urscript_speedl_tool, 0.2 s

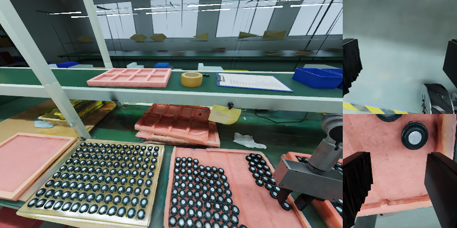R 412 505 160, -4 98 -17, 94 -2 -33, 45. L -451 916 43, -1 97 23, 100 1 0, 72. Base. Camera 585, -1 58 82, 100 2 0

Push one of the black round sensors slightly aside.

speedl(in_tool([0.028, -0.008, 0.026, 0.05, -0.03, 0.00]), a=5) # right
rq_move(115) # right
speedl(in_tool([0.000, 0.000, 0.000, 0.00, 0.00, 0.00]), a=5) # left
rq_move(0) # left
set_base([0.000, 0.000, 0.00])
